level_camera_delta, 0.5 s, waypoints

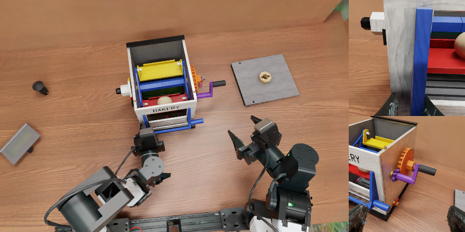R 183 677 210, -49 28 82, 85 -6 53, 69. L -106 820 257, -18 12 98, 98 -3 18, 21. Camera 947, -1 94 34, 100 1 0

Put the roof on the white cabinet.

R522527533492520502506 L505498503500501501500
